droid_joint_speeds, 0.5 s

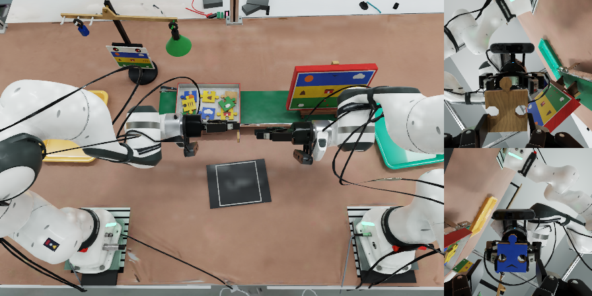R joints 99 10 -62 -156 129 96 79, 283 -62 241, 1 100 -1, -50 1 87, 70. L joints -32 10 -9 -145 -129 106 -78, 309 4 255, 0 -100 0, 50 -1 -86, 51. Camera -39 29 1042, 32 3 -95, -1 -100 -3

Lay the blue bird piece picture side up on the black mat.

[0.01, 0.07, 0.07, 0.06, 0.10, 0.00, 0.06, 0.21, 0.00, 0.00, 0.00, 0.00, 0.00, 0.00, 0.00, 0.88]
